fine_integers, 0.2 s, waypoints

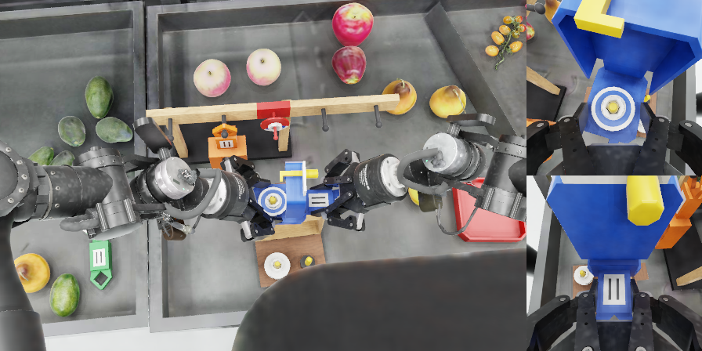R 345 -52 209, 0 62 -79, 100 -1 0, 39. L 342 32 214, 14 -56 -82, -96 -27 1, 66. Camera 101 48 1053, 33 0 -94, -1 -100 0
34451,-5201,20901,-18431,-18313,-6346,3908,34235,3154,21357,21394,-16210,6625,6573

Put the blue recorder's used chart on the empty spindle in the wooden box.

34463,-5212,20901,-18430,-18308,-6344,0,34224,3136,21446,21337,-16160,6681,5997
